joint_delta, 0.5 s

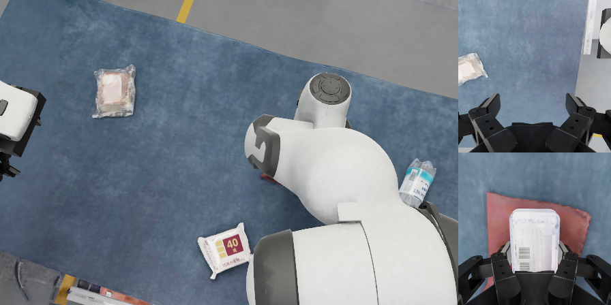R joints 31 28 -16 -127 14 154 -40, 531 -126 28, 1 -2 -100, -2 -100 2, 55. L joints 7 -42 11 -153 8 111 58, 311 359 323, 1 0 -100, -100 1 -1, 85. Camera 147 -40 1019, 32 8 -94, 25 -97 0

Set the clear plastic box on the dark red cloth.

R488500512493517505479530
